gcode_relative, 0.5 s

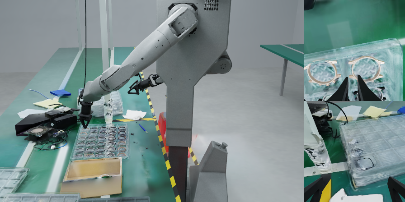R 335 -253 176, 92 0 -40, -1 -100 0, 89. L 576 60 36, 12 0 -99, -4 -100 -1, 13. Base. Camera 35 1865 875, 7 -94 -34, -100 -7 0

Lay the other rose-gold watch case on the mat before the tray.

T2 G91 G1 X2.8 Y-1.1 Z-3.3 A-0.2 B-0.3 C0.1 S12.1
